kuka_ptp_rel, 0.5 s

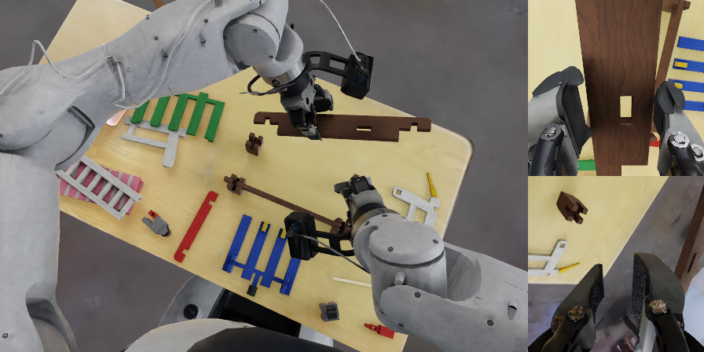R joints 34 -52 -21 -129 -32 -23 60, 374 -47 301, 47 25 -85, 68 50 53, 20. L joints -1 -59 -8 -74 -8 -37 -70, 482 53 273, -6 -52 -85, -96 -19 19, 48. Camera 204 42 920, 22 9 -97, 39 -92 0

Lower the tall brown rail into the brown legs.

R: PTP_REL {A1 2.25, A2 -2.56, A3 0.18, A4 -3.38, A5 -17.20, A6 -11.51, A7 -1.40}
R: GRIP(19.6)
L: PTP_REL {A1 17.96, A2 13.53, A3 -4.87, A4 -12.93, A5 -10.69, A6 -2.06, A7 20.43}
L: GRIP(5.6)
